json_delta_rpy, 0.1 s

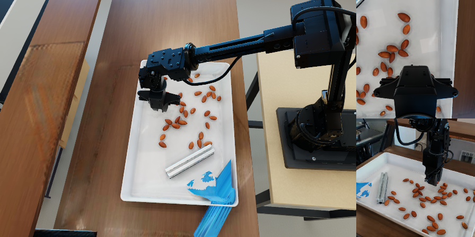R 377 -44 37, 1 0 -100, 100 -10 1, 11. Camera 320 241 541, 2 -44 -90, -100 -4 0

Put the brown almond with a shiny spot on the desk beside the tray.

{"arm": {"grip": 0.00}}
